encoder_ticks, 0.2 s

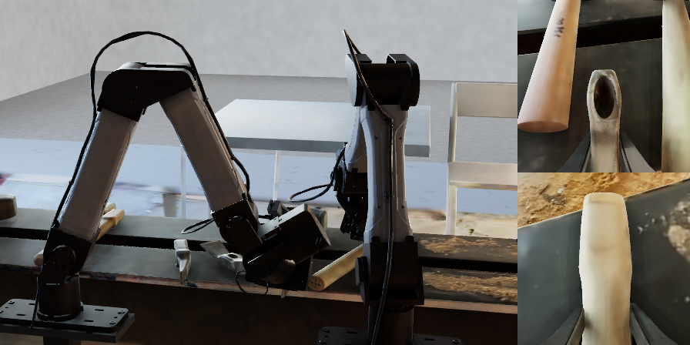R joints 13 112 52 13 25 23, 450 -214 14, 70 -27 -67, -34 -94 2, 28. L joints -79 113 47 7 -59 -53, 211 -73 27, 89 -9 -44, -12 -99 -4, 16. Camera -1057 -278 532, 95 19 -25, 20 -98 0
2201,3323,2636,2199,2332,2308,28,1153,3328,2577,2125,1375,1448,16

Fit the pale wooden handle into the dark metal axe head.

2201,3234,2683,2069,2332,2308,0,1171,3210,2528,2198,1358,1618,0
